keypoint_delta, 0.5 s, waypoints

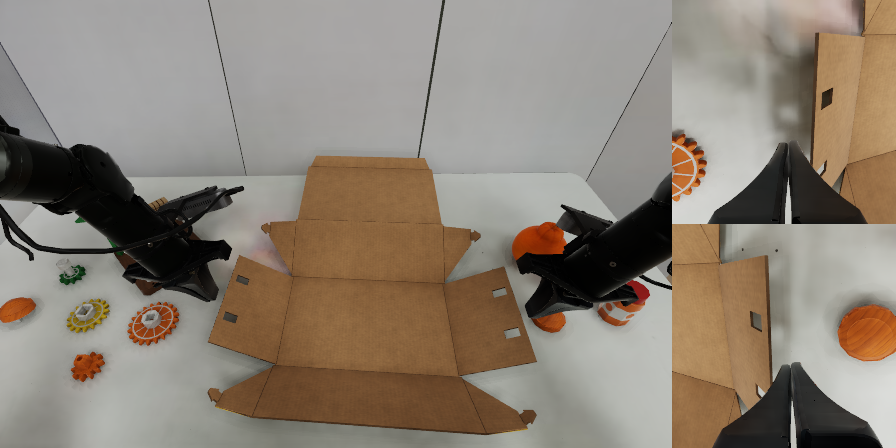R 268 426 284, -36 93 9, 93 37 -5, 0. L -195 427 318, 37 93 3, 93 -37 -7, 0. Camera 491, -1 68 73, 100 2 0

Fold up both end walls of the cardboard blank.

R471498498501501500501501500 L531498494501499501501499501
